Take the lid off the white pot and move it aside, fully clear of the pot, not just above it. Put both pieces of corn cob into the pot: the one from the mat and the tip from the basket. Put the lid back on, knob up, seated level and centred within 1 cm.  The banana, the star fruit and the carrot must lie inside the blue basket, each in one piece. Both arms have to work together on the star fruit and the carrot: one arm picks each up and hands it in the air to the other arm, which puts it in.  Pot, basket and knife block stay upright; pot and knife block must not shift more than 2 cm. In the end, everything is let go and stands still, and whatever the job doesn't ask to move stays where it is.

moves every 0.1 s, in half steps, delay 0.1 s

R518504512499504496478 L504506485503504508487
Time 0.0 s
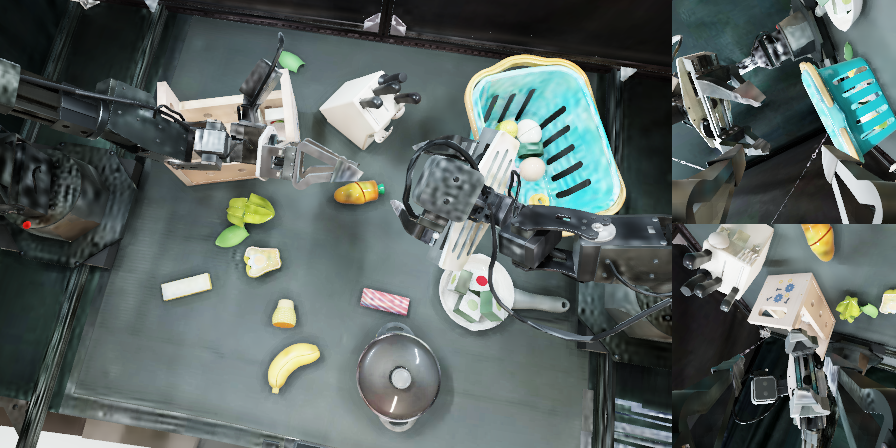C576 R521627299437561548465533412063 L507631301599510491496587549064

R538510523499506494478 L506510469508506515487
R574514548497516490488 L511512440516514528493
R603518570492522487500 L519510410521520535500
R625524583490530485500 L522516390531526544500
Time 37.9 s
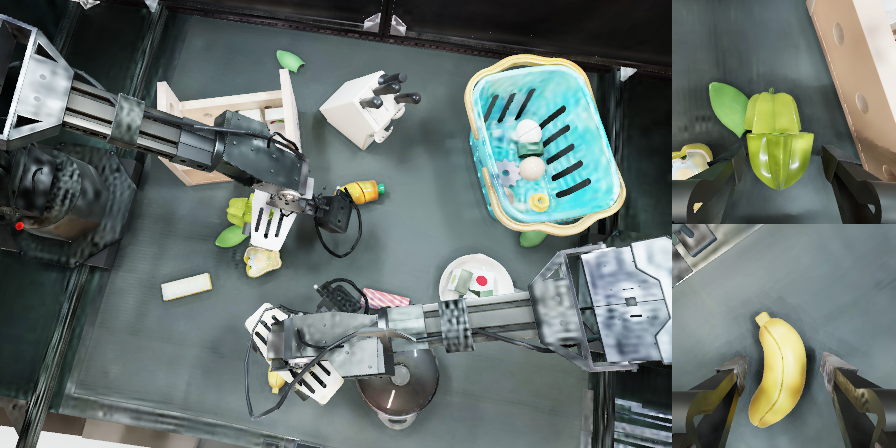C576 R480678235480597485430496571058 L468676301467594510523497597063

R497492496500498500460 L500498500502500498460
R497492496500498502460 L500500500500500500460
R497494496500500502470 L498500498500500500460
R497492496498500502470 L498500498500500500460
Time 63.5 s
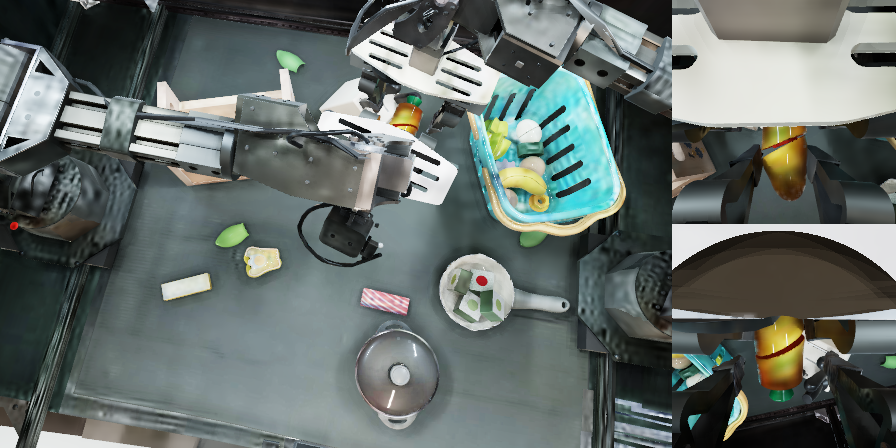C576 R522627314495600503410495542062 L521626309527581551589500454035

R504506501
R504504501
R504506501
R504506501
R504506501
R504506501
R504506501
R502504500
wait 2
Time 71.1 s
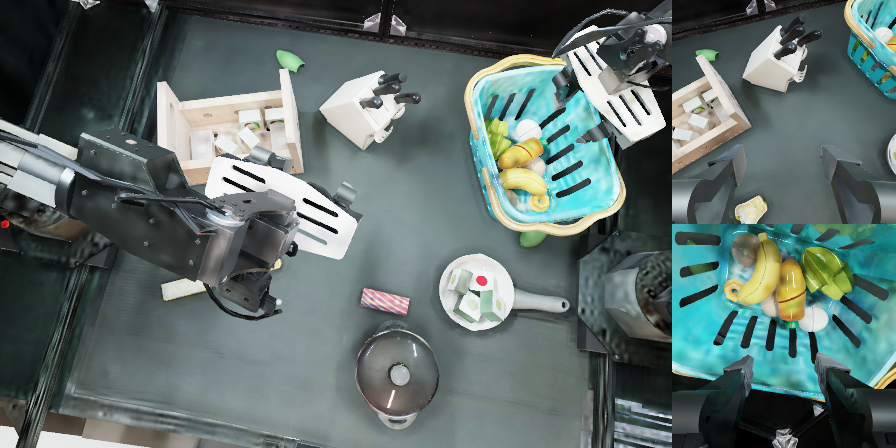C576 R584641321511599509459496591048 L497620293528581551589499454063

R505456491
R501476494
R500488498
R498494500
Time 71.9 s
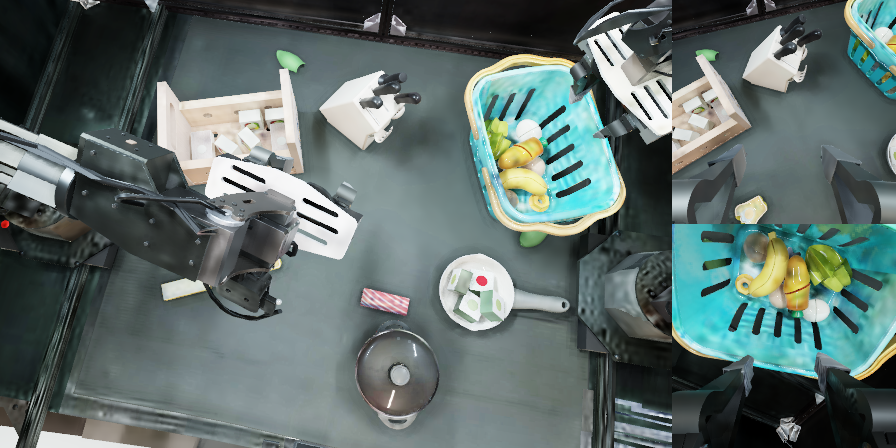C576 R584636320511599509459496591048 L497620293528581551589499454063

R498496500
R498496500
hold
hold
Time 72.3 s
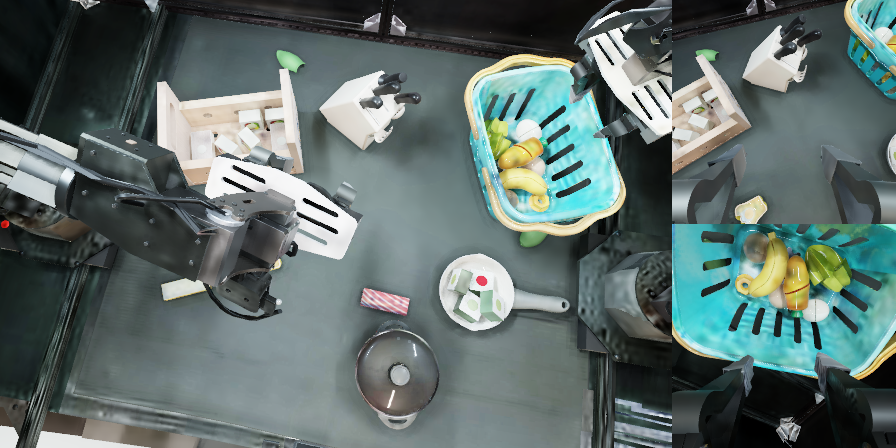C576 R584636320511599509459496591048 L497620293528581551589499454063

hold
hold
hold
hold
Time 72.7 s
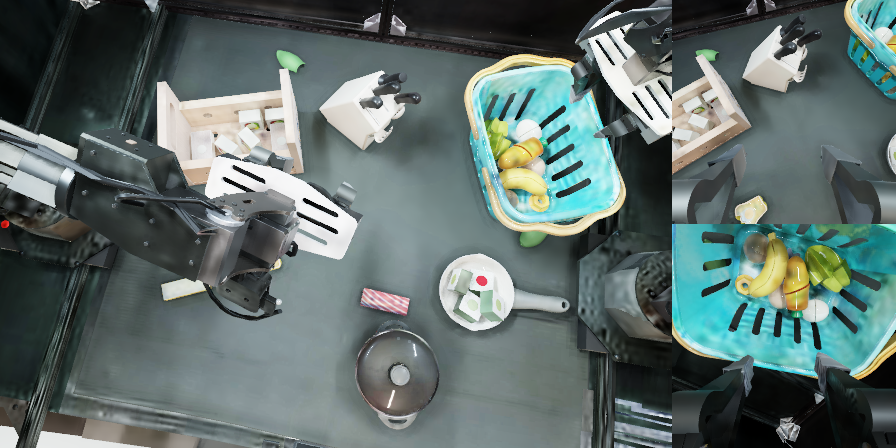C576 R584636320510599510459495591048 L497620293528581551589499454063

done
